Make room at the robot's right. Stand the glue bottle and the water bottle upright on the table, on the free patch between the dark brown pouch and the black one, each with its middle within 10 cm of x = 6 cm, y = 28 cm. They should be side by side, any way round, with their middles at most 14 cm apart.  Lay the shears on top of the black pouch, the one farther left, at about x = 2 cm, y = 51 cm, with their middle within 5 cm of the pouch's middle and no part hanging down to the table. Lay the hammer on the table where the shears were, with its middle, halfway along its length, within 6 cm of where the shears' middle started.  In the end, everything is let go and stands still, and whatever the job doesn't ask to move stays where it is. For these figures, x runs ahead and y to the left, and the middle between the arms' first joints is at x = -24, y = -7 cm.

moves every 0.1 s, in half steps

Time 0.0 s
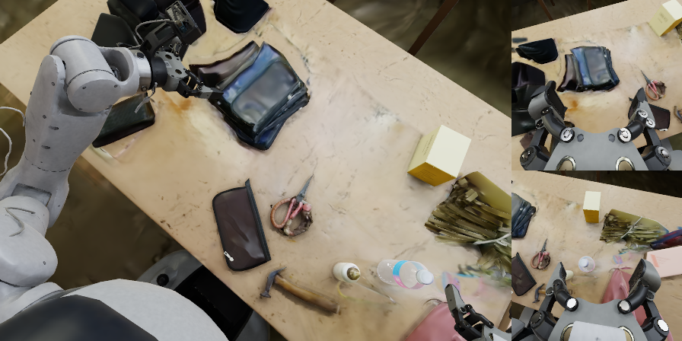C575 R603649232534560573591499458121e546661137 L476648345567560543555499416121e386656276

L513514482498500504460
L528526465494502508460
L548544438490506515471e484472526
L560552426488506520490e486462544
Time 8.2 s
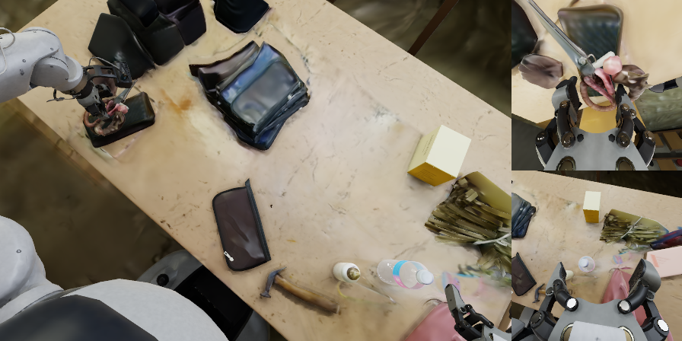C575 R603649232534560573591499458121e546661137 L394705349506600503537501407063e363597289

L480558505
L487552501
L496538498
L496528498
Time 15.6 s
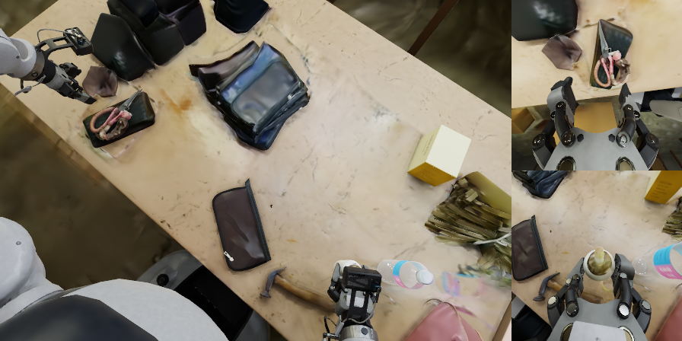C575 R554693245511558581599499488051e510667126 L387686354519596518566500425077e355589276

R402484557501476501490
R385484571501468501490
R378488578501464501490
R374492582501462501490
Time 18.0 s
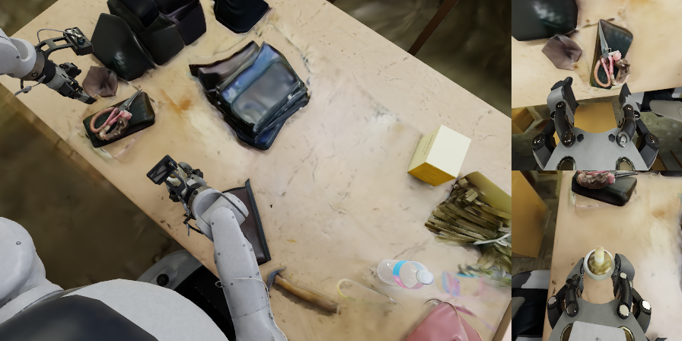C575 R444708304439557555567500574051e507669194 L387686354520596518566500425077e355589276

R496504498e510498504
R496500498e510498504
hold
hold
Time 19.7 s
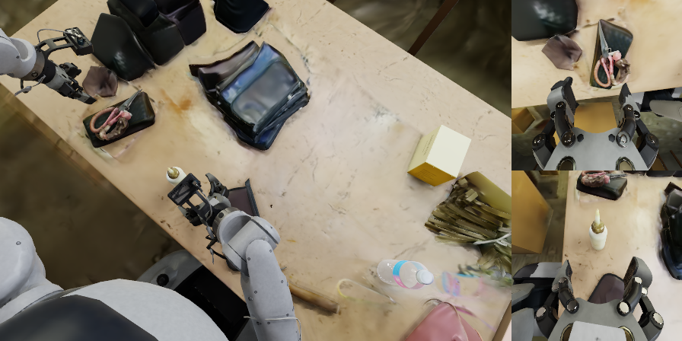C575 R464694288441557557569500572102e521674177 L387686354520596518566500425077e355589276

R626482427501528499500
R626490424497532500500
R626490424497532500500
R625490422499534499500
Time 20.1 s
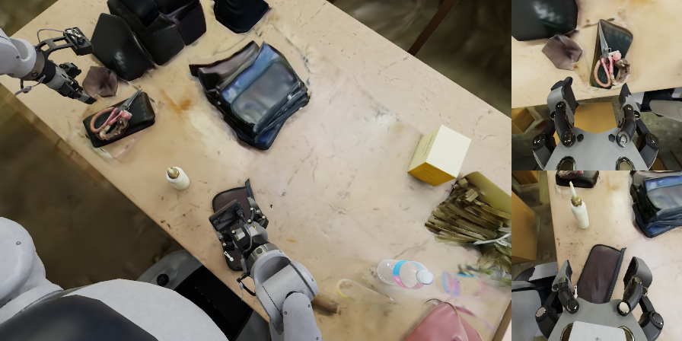C575 R488690274455556569583500555102e529673155 L387686354520596518566500425077e355589276

R625490422499538499500
R624490424499538499500
R624490421497538497500
R624490421496540498500
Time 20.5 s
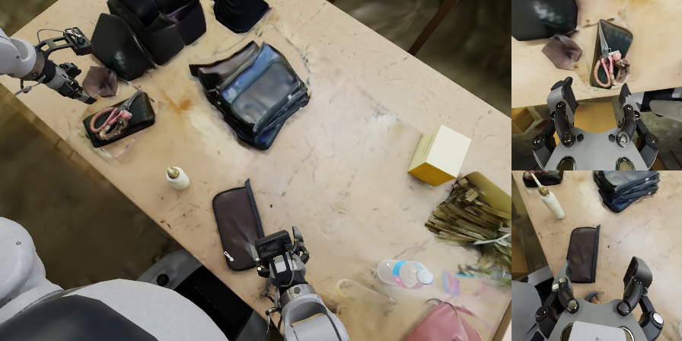C575 R513686260475556579595500530102e532666133 L387686354520596518566500425077e355589276

R622488422497540500500
R622488422499540499500
R624490421497540497500e482440415
R621492421496538498500e475446427
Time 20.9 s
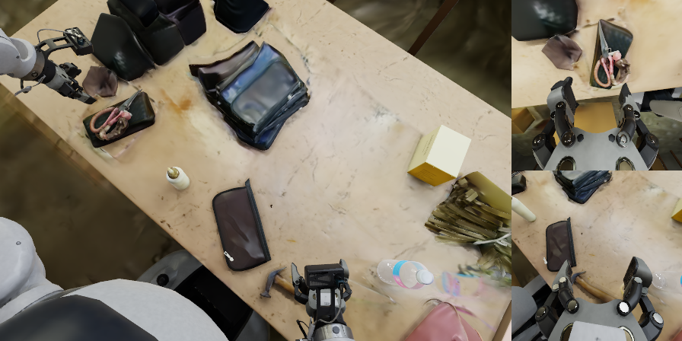C575 R538683246498556583600500502102e531655116 L387686354520596518566500425077e355589276

R624492424497538500500
R625498428497536500500
R626502430496536498500
R620508438497532500500
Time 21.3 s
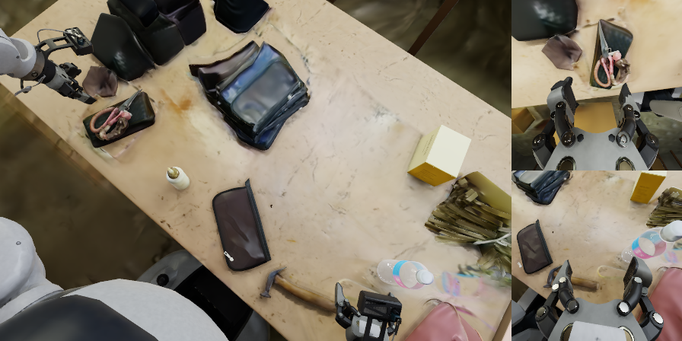C575 R562682232518557580597500478102e525649107 L387686354520596518566500425077e355589276

R610512448499528499500
R596514458499524499500
R581514467500520500500
R566512476500514500500
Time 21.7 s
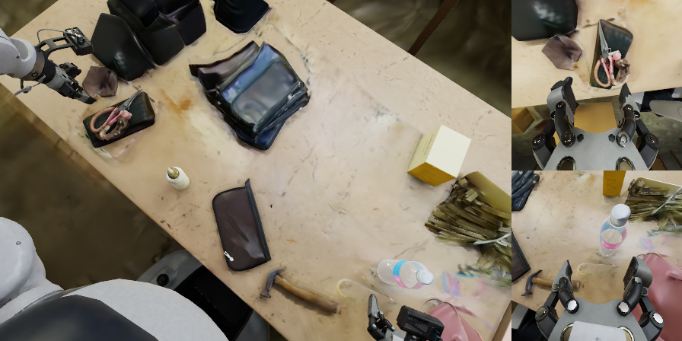C575 R579684225530557576593500463102e523649107 L387686354520596518566500425077e355589276

R554510482500510500500
R530504491
R513500496
hold
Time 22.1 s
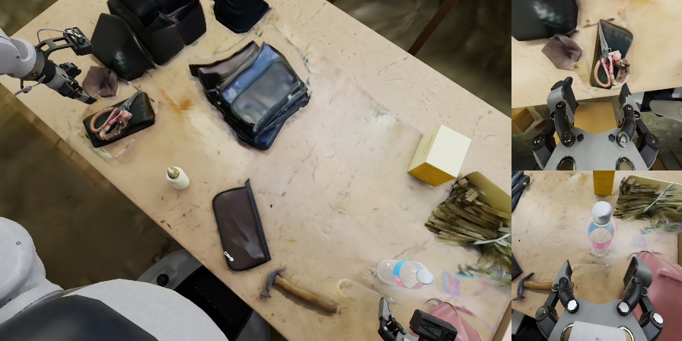C575 R584685223533557575592500460102e525650108 L387686354520596518566500425077e355589276

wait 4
R511510520
R520520542
R525528559
R527528566
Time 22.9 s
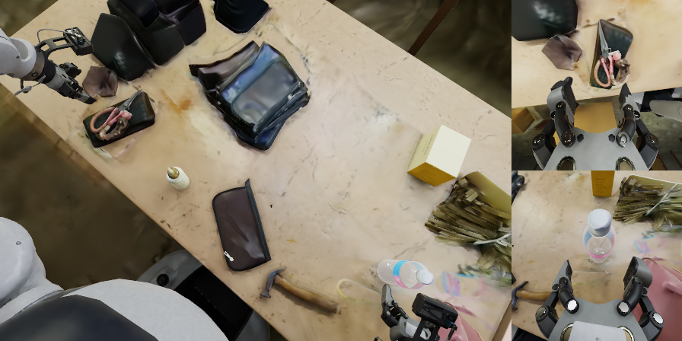C575 R589690231533558575592500460102e531653114 L387686354520596518566500425077e355589276

R525526559
R521524551
R516520537
R509516530
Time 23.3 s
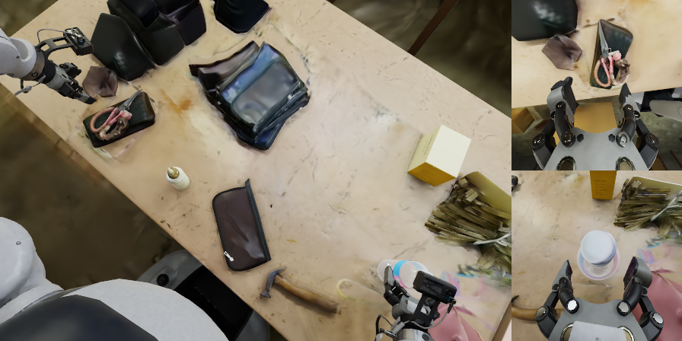C575 R593694240533557575592500460102e536657122 L387686354520596518566500425077e355589276

R504510516
R498504507
hold
hold
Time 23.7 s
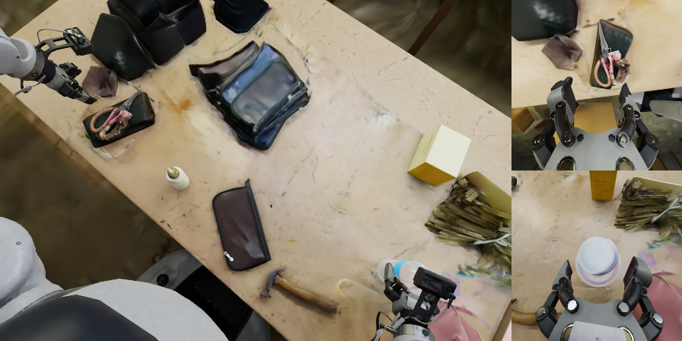C575 R593695241533557575592500460102e537658123 L387686354520596518566500425077e355589276

R499502501500500500460
R499502501500500500460
R499500501500500500461
R500500500500500500480
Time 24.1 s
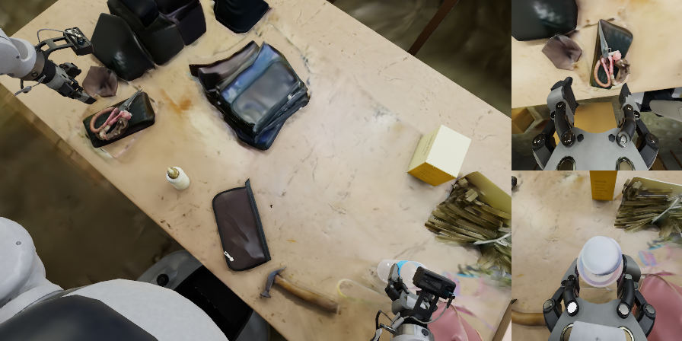C575 R593695241533557575592500460070e537658123 L387686354520596518566500425077e355589276

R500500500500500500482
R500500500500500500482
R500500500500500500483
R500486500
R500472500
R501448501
